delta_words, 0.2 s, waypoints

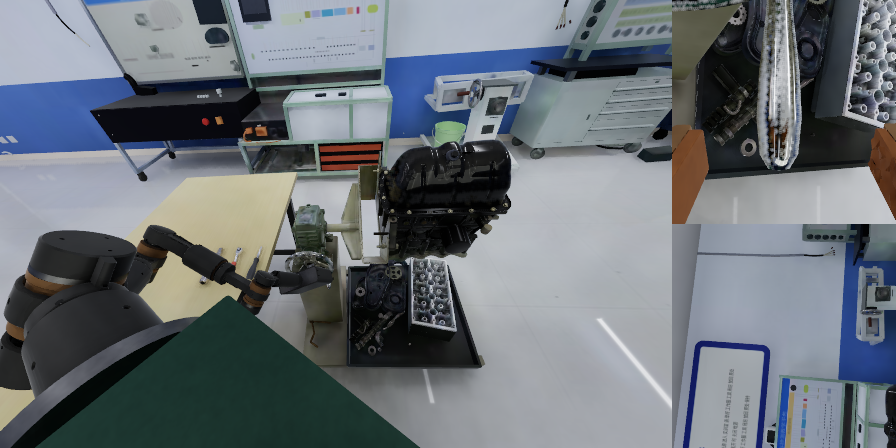R 441 5 -287, 56 -15 82, 9 99 11, 72. L -88 679 459, 42 78 46, 88 -47 -1, 41. Base. Head 35 43. Camera 625, -4 66 75, 100 6 0

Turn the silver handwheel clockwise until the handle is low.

R right 0 L right 3 down 3 away 1 cw 1 tipright 1 close 6 B500500500
